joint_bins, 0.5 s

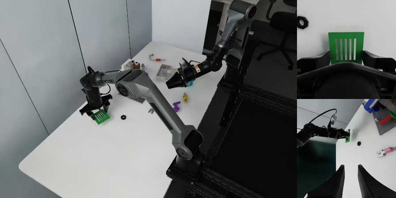R joints 67 96 -23 30 -47 60, 225 2 173, 66 63 -40, -7 -48 -87, 23. L joints -4 141 -108 -5 60 18, 482 241 48, 4 -7 -100, 36 93 -6, 65. Camera -106 758 851, 37 -63 -69, -86 -51 0

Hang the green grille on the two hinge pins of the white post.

145 141 115 159 121 113 50 104 76 199 79 114 88 61
